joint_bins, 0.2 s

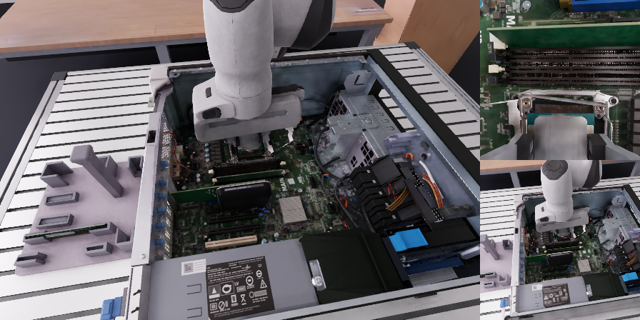R joints 9 13 18 -164 6 174 29, 284 160 57, -9 5 -99, 59 -80 -9, 39. Camera 576 294 434, -51 -27 -82, -47 88 0

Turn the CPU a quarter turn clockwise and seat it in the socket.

129 130 127 128 127 130 129 118
